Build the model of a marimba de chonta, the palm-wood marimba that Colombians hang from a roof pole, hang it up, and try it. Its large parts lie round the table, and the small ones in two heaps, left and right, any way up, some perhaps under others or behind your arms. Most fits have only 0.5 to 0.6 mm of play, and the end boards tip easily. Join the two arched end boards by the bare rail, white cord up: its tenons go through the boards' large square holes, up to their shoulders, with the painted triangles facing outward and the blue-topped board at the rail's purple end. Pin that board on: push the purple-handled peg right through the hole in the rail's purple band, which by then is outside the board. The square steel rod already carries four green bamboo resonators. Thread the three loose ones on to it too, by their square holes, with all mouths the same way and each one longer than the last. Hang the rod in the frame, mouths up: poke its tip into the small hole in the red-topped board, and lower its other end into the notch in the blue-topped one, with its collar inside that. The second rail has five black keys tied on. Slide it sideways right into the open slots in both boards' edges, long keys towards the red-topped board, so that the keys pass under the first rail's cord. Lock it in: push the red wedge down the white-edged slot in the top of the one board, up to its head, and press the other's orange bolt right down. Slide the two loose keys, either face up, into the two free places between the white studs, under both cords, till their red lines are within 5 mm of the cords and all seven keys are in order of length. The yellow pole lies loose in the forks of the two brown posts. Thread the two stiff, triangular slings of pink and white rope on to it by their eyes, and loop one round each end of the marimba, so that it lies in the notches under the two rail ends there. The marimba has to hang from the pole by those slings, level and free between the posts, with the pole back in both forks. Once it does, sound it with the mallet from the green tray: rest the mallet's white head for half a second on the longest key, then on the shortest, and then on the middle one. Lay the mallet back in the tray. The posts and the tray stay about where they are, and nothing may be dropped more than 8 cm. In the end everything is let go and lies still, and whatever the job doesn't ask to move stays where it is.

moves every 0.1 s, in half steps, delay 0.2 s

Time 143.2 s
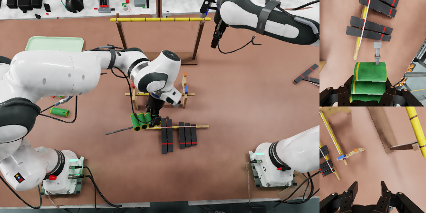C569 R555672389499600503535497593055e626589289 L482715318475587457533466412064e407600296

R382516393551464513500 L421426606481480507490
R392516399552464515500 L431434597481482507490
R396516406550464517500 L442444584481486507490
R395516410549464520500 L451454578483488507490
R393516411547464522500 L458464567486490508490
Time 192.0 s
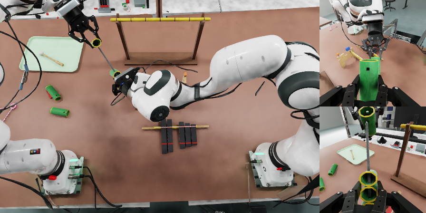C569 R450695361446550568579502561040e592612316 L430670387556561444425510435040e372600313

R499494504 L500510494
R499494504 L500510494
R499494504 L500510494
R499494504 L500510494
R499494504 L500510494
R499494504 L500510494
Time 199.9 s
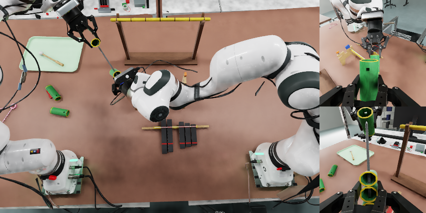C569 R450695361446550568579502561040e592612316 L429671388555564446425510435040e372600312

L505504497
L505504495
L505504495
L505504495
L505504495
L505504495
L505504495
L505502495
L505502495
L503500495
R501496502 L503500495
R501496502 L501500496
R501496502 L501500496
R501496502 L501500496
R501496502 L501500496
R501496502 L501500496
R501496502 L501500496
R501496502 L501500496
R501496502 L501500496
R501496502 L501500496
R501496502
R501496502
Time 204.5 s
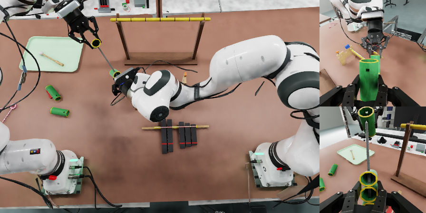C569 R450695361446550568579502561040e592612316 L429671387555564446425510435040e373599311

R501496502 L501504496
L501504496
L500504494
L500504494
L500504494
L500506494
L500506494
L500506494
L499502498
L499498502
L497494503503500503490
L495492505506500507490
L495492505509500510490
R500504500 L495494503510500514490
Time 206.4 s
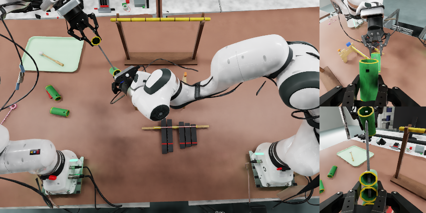C569 R450693362446549569579502561040e592612315 L430668388551571452424512436040e374597307

R498512494 L489504497504498515490
R498510494 L487506499501498512490
R499510496 L488508501501498510490
R499508496 L488506501498498509490
R499506498 L488504503500498508490
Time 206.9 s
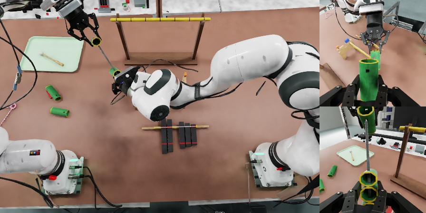C569 R450694362446550568579502561040e592612315 L430668388548575455423512437040e375595304

R499504498 L489502505500498508490
L489500505502498506490
L491498506
L491498506
L493498506
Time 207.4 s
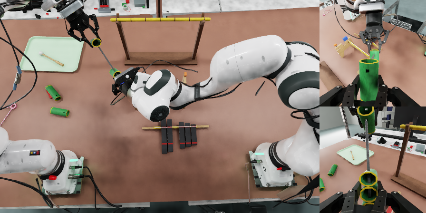C569 R450695362446550568579502561040e592612316 L429669387546577455423508436040e375595303

L495496505
L497496505
L497496505
L497498505
L499498504
L499498504
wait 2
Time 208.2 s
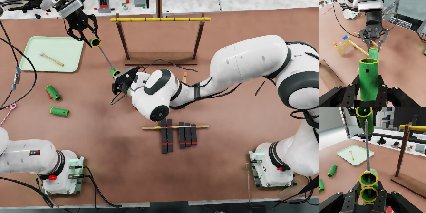C569 R450694362446550568579502561040e592612316 L429669388545577456424508436040e375595303

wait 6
L501496502
L499492502
L501490502502502499490
L502490501504502501490
L503492497504504501490
L505492495507504502490
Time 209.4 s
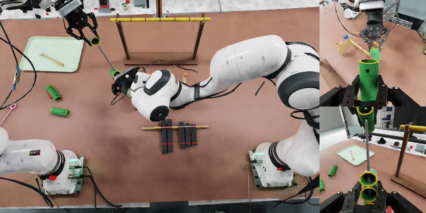C569 R450694362446550568579502561040e592612316 L428667389546578457424509436040e375595303

L505496495507504502490
L503498495505504503490
L500502494
L498504494
L498506494
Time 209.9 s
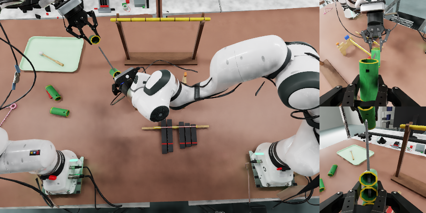C569 R450695361446550568579502561040e592612316 L429666389546579458423510436040e375595302

L498506494
L498504494
L501504496
L501504496
L499504496
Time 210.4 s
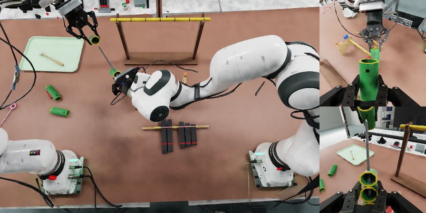C569 R450695361446550568579502561040e592612316 L429666389544579458423510437040e375595302

L499504496
hold
hold
hold
hold
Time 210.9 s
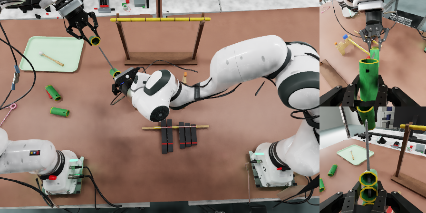C569 R450695361446550568579502561040e592612316 L429667388544580458422510438040e375594302

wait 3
L500502500
L499502498
L501504498500498500490
L501504496
L501504496
L501502496
hold
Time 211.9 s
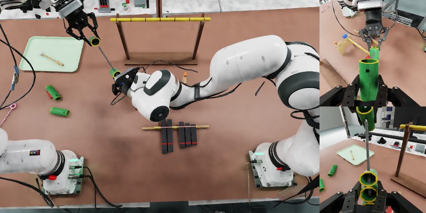C569 R450695361446550568579502561040e592612316 L428668388544580459423510437040e375594301

L503500497
L503502497
L505502497
L505504497
L505504497
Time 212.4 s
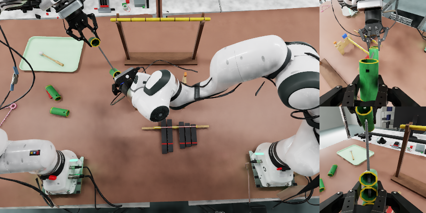C569 R450695361446550568579502561040e592612316 L429668387544580459423510437040e375594300

L505504497
L506502498
L504500499
L504500499
L504500499
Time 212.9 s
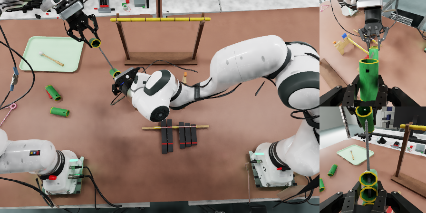C569 R450695361446550568579502561040e592612316 L429669387544580459423510437040e375594300

L504500499
L504498499
L504498499
L504498499
L504498499
L504498499
L504498499
L504498499
L504498499
L502498501
L499496502
L501496502
L501494502501498502490
L501494502
L502492501
L501494502
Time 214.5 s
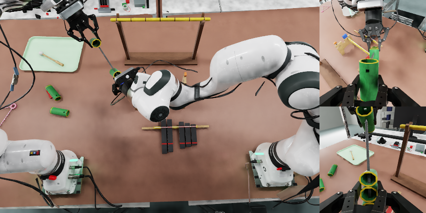C569 R450695361446550568579502561040e592612316 L429668387544580459423510437040e375594300

L499494502
L497496505
L497498505
L497498505
L497498505
L497498505
L497498505
L497498505
L497498503
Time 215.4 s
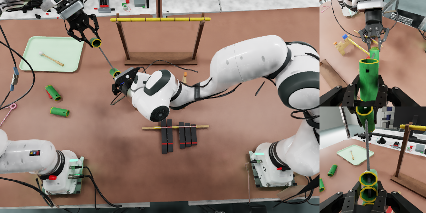C569 R450695362446550568579502561040e592612316 L430668387544580459423510437040e376594300

L499498502
L499498502
hold
hold
hold
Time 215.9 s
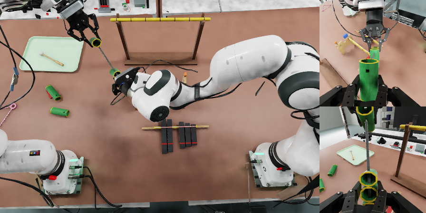C569 R450695362446550568579502561040e592612315 L430667387544580460424510436040e376594300

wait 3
L499502498
L499504498
L501506496
L503508495
L504510493
L504512493
L506514490
L506516490
L506514490
L504512493
L504510493
L504510493
L504510493
L502508493
L501504496
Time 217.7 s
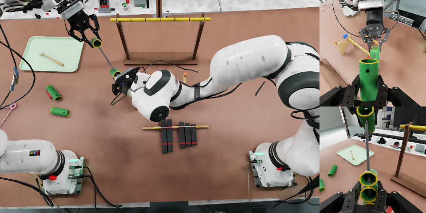C569 R450695361446550568579502561040e592612315 L431669386544580459423509436040e376593299

hold
hold
hold
hold
hold
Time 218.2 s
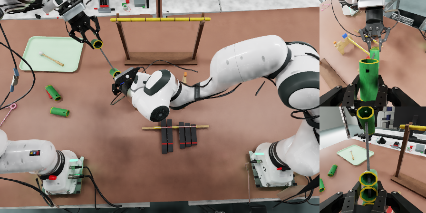C569 R450695361446550568579502561040e592612316 L431669386544580459424509436040e376593299

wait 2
L503506495
L506512492
L508516490
L511518487
L511518487
L511518487
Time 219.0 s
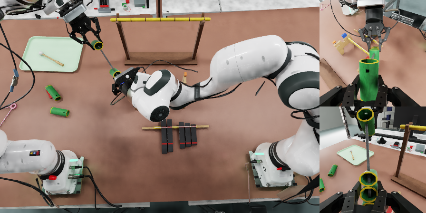C569 R450695361446550568579502561040e592612315 L431671385543580459424509436040e376593298

L508512490
L508512492
L508512492501500498490
L508510492
L509512489
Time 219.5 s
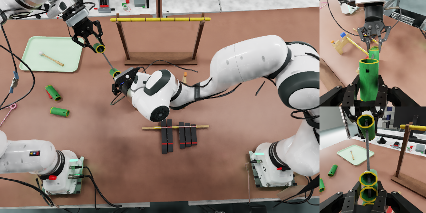C569 R450695361446550568579502561040e592612316 L432674383543581460424509436040e376593297

L511512489
L509512489
L510510491
R499498502 L510508491
R499496504 L510506491
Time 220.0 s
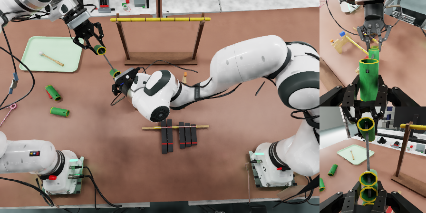C569 R450695361446550568579502561040e592612316 L433675383542582461424509436040e377592296

R499496504 L510506491
R499496504 L510504491
R499496504 L510504491
R499496504 L510504491
R499494504 L510504491
R499494502 L509502494
R499496502 L505500497
L497496503
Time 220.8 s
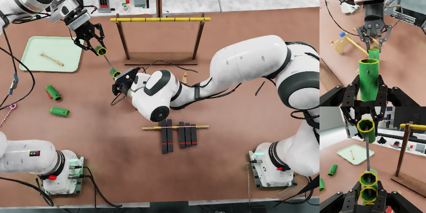C569 R450694362446550568579503561040e592612316 L434677381544580460424509436040e377592296

R503506497 L493492506
R503506497 L493492506
R503506497 L495492505
R503506497 L495492505
R503508497 L495494505
R503508497 L495494505
R503508497 L495496505
R503508497 L497496505
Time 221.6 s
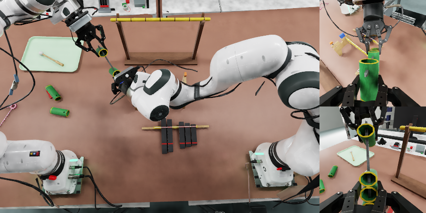C569 R449694362446549568579503561040e592612316 L435676381544581460424510436040e377592295

R503508497 L497498503
R501506498
hold
hold
hold
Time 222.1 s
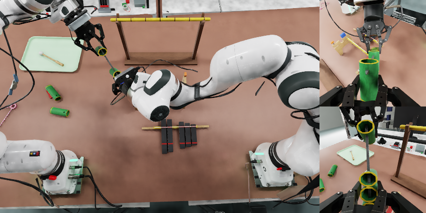C569 R450695362446550568579502561040e592612316 L434676382544581461424510436040e377592295

hold
L500502500500500500514
L500502500500500500510
L500502500500500500510
hold
hold
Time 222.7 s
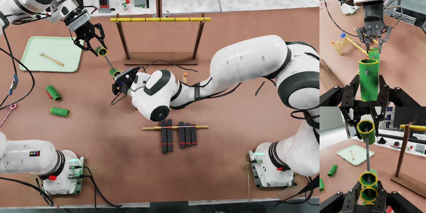C569 R450695362446550568579502561040e592612316 L434676381544581460424510436050e377592295

R499496498
R499496498
R499496498
R499496498
R499496498
R499496498
R499496498
R499496498 L495488512498500499500
L487472520495502497500
L481458528491502496500
L476452533488504495500
L483468528489502497460
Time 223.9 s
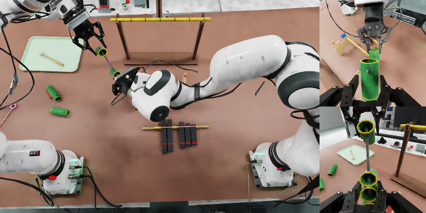C569 R450695361446550568579502561040e592612316 L433673383545580460424511436049e376592296

L489484522491502498460
L497498513494502500460
L500502506494500502473
L501500502494500502488
hold
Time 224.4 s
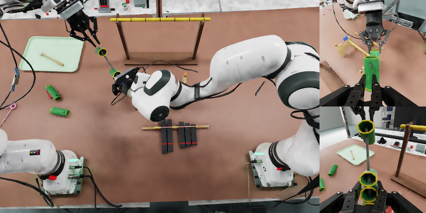C569 R450695361446550568579502561040e592612316 L431669386546578457423511437008e375594301

hold
hold
hold
hold
hold
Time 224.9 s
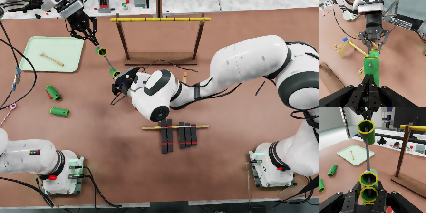C569 R450694361446550568579502561039e592612316 L430668386546577455423510437004e375595302

hold
hold
L504514491
L510526483
L516540475
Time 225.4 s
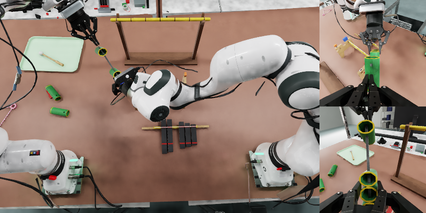C569 R450695361446550568579502561039e592612316 L431668386546577455423509437004e376595302

L521550470
L523552469
L522552467
L522548465506498498496
L523546463508498498514
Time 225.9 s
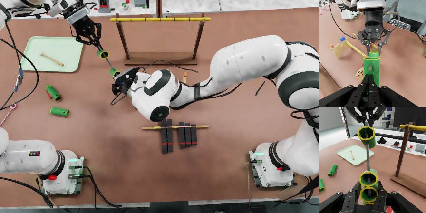C569 R450695361446550568579502561040e592612316 L434675383544576453423506437004e376595302

L523542461508498498500
L521536461507498496500
L517528464507498496490
L514524467507498494486
L513518472509498494487
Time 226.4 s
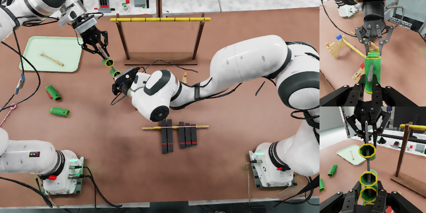C569 R450695361446550568579502561040e592612316 L438683379543577453422505437017e377594301

L512516476509498494500
L511510478509498494500
L513510478508498492500
L513512478508498492496
L511510478508498492514
